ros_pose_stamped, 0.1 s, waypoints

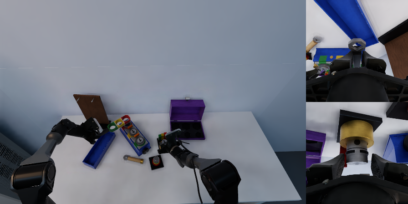R 376 -134 71, 70 32 -64, -40 91 1, 46. L 397 251 135, 30 -40 -87, 81 59 1, 18. Camera -60 -53 916, 67 -2 -74, -3 -100 0
right_pose: {position: {x: 0.3758, y: -0.1344, z: 0.0709}, orientation: {x: -0.185, y: 0.887, z: 0.091, w: 0.413}}
right_gripper: {position: 0.0458}
left_pose: {position: {x: 0.3970, y: 0.2506, z: 0.1355}, orientation: {x: 0.438, y: 0.861, z: -0.113, w: 0.233}}
left_gripper: {position: 0.0179}

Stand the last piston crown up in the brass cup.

right_pose: {position: {x: 0.3763, y: -0.1358, z: 0.0731}, orientation: {x: -0.186, y: 0.886, z: 0.088, w: 0.415}}
right_gripper: {position: 0.0463}
left_pose: {position: {x: 0.3970, y: 0.2506, z: 0.1356}, orientation: {x: 0.438, y: 0.861, z: -0.113, w: 0.233}}
left_gripper: {position: 0.0000}
